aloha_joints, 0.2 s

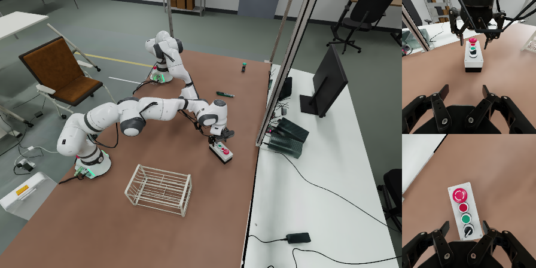R joints 23 60 7 -53 -11 116 81, 717 -162 92, 9 -4 -100, -75 -66 -5, 88. L joints -54 56 4 -93 -26 199 13, 607 -51 64, 62 -45 -64, -59 -81 -1, 88. Camera 814 -944 1130, -18 61 -77, 96 30 1
[-0.940, 0.972, 0.063, -1.618, -0.450, 3.477, 0.223, 1.00, 0.405, 1.052, 0.123, -0.930, -0.199, 2.031, 1.414, 0.99]

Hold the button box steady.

[-1.020, 1.129, 0.168, -1.360, -0.506, 3.391, 0.185, 1.00, 0.390, 1.061, 0.129, -0.895, -0.105, 1.981, 1.604, 1.00]
